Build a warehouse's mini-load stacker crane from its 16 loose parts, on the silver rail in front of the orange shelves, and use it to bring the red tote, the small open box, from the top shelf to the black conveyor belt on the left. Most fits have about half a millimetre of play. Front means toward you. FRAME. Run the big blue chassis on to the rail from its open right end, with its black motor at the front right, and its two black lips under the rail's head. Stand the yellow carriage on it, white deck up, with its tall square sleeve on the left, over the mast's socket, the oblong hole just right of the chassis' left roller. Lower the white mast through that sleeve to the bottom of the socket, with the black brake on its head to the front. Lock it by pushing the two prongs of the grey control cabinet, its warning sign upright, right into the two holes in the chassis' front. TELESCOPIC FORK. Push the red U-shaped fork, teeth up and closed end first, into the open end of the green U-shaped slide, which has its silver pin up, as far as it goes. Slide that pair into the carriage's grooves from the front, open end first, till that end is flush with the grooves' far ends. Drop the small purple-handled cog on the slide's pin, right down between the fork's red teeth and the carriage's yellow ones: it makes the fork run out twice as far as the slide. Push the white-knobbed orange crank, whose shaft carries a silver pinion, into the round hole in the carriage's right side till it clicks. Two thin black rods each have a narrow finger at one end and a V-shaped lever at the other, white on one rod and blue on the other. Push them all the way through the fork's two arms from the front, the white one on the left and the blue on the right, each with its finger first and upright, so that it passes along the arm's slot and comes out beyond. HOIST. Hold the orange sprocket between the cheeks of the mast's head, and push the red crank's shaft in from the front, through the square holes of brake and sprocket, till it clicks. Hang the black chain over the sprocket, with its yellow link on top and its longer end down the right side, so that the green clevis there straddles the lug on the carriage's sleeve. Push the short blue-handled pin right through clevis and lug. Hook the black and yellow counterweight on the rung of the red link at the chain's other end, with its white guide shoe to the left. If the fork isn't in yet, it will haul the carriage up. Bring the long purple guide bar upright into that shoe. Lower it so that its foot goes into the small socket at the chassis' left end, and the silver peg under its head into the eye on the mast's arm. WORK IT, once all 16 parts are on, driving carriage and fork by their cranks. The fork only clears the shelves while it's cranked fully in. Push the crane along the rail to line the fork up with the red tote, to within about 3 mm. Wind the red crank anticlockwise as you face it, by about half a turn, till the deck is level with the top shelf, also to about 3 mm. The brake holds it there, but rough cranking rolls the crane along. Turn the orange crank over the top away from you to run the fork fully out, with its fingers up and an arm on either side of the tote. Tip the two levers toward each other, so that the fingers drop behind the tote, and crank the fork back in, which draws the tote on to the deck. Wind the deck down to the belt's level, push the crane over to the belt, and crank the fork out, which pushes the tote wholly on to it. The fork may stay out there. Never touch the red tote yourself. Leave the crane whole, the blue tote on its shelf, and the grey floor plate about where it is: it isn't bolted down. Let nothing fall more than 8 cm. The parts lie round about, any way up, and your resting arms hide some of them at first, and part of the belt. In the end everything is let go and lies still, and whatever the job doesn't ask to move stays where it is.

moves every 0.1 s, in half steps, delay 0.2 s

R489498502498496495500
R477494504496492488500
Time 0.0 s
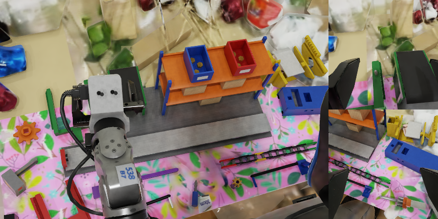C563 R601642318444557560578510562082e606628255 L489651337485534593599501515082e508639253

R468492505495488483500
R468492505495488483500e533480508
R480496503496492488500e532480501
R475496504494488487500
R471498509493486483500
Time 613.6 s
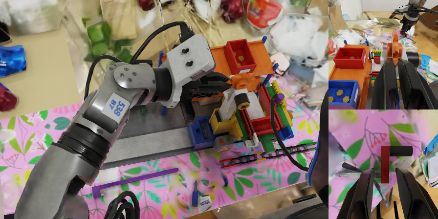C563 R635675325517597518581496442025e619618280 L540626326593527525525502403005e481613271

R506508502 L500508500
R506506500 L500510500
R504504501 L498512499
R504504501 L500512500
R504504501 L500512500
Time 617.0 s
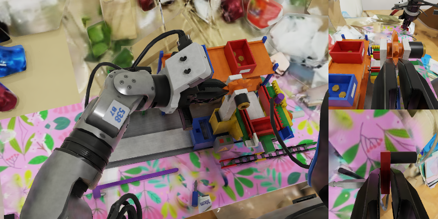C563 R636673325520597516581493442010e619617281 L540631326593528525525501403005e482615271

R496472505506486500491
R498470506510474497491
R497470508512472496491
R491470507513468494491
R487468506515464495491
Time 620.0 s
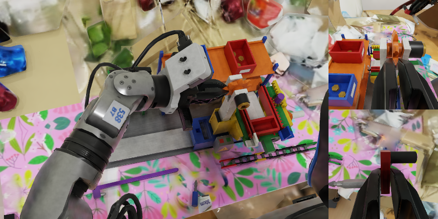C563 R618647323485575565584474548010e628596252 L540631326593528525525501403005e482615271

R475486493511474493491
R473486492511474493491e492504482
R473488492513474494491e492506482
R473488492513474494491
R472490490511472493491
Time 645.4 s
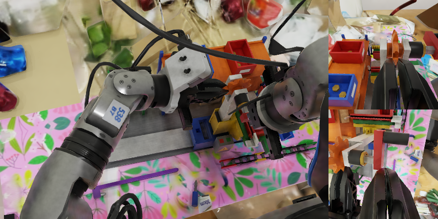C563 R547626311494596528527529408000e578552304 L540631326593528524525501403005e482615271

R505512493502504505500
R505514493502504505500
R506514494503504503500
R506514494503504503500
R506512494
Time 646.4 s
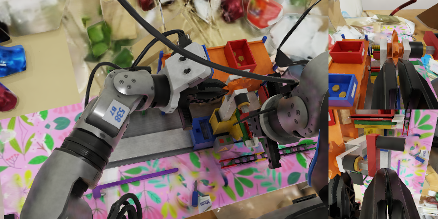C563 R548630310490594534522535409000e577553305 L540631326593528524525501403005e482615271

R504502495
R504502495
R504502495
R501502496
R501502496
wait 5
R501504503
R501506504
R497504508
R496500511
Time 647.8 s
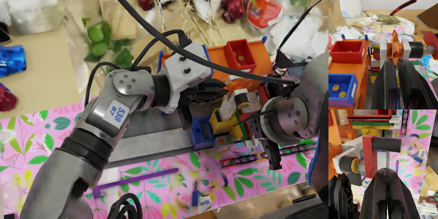C563 R548630310491594532521533408000e577554305 L540631326593528524525501403005e482615271

R496498511
R498498512
R496498511
R495498513
R495498513
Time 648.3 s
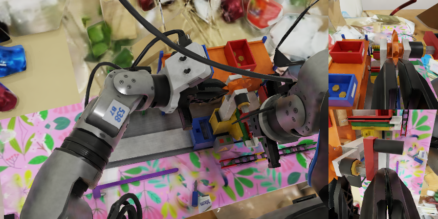C563 R548631311491594532522533408000e577554306 L540631326593528524525501403005e482615271

R498498512
R498498512
R497498514
R495496513
R495496515
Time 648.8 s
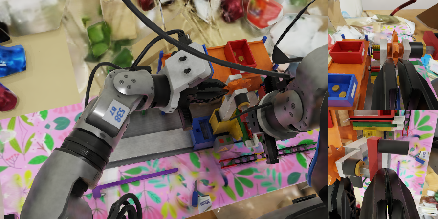C563 R547631312492595531522532408000e577555306 L540631326593528525525501403005e482615271

R496496516
R497498514
R497496514
R495496513
R496496511
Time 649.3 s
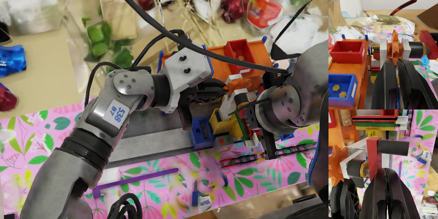C563 R547631314491595531522533408000e578555306 L540631326593528525525501403005e482615271

R496496511
R496496511
R496496511
R496496511
R497496509
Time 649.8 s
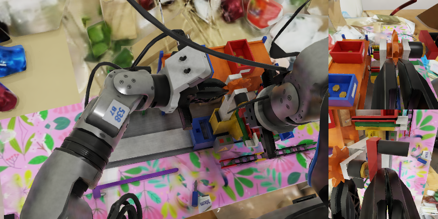C563 R547631314492595531522532408000e578555307 L540631326593528525525501403005e482615271

R497496509506500502500
R497496509506500502500
R497496509
R497496508
R497496508
R498496506
R499498504
R499498504
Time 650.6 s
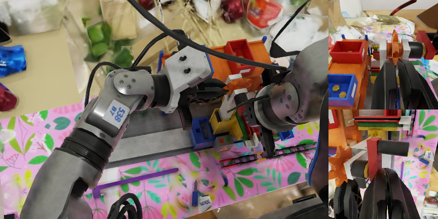C563 R547631315491594533521534408000e578555307 L540631326593528524525501403005e482615271

R499498504
R497498503
R497498503
R497498503
R497498503
R497498503
R499498502
hold
R501498498 L500500500500500500514
R500498494 L500500500500500500509
R502498490 L500500500500500500505
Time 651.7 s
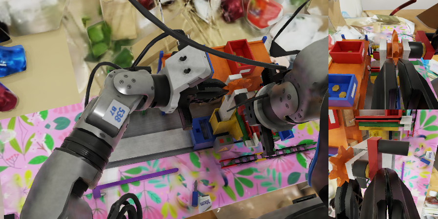C563 R547631315491594533521534408000e578555307 L540631326593528524525501403008e482615271

R502498488
R504500484
R503500486
R502500490
R502500494
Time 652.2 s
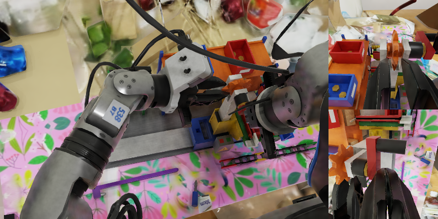C563 R547630314491594534521535409000e578555306 L540631326593528524525501403014e482615271

R502500494
R500500494
R499500496
R499500496
R499500496
R499500496
R499500496
R501500496
R501500496
R501500496
R501500496
R501500496
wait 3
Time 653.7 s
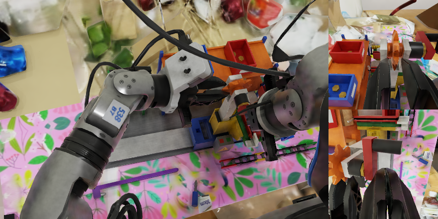C563 R547631313491594533522535409000e578554306 L540631326593528524525501403014e482615271

hold
R499488496 L488498498
R501476492 L479494494
R503482492 L481492495
R505490493 L481488495
R505494493 L477488494
R504490495 L469486491
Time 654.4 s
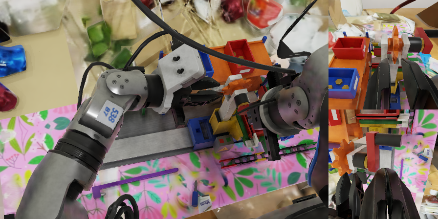C563 R547627312490594534521535409000e579552304 L537630325593529524525501403014e480614269

R504492495 L471486492
R513488498490512503500 L481490495
R521484501480524508500 L492492499
R526488503474532512500 L496496501
R528494506475532510500 L496498501
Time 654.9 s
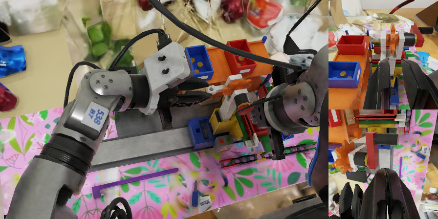C563 R548624312489595530514531406000e583552303 L533629324593528524525501403014e479613268

R530500505475534510500 L496498501
R528500506475534510500 L496498501
R528502504476534508500 L496498501
R528504506476534508500 L497498501
R528506504474536508500e540526502 L497498501
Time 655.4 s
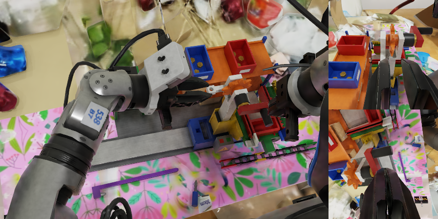C563 R554623313485598516487514402000e595555303 L532629324593528524525501403014e479613267

R528506504474538508500e538528501
R525504503476538508535
R522502504479536510535
R525506503478538509524
R526508503476538506506
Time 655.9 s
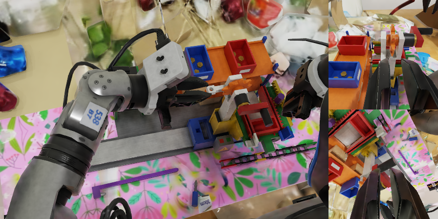C563 R560623315480598504459495409029e604559302 L532628324593528524525501403014e479613267

R517508500484524503500
R515508499484522503500
R517508500484524503500
R516506502486526503500
R515506501486524503500
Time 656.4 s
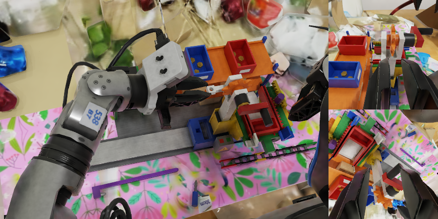C563 R565625316475597497441483421034e609562301 L532628324593527524525501403014e479613267

R515508501486522503500
R515508501487522502500
R511508498489518502500
R511506500489518500500
R511506500491516501500
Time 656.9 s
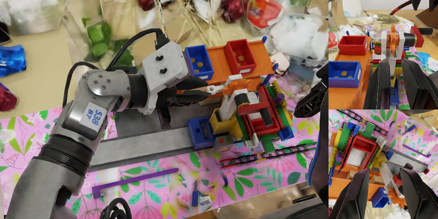C563 R568626317471596494429475434034e612564299 L532628324593527525525501403014e479613267

R511506500491516501500
R511508500489516500500
R511508500489516500500
R507504498491512501500
R507504498493512502500
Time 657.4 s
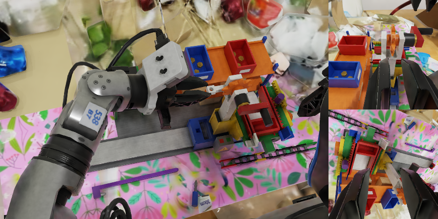C563 R571627317470595492422471445034e613565298 L532628324593527525525501403014e479613267

R507506498491512501500
R509508499491514501500
R508508501491516501500
R508506501491516501500
R508504501492514499500
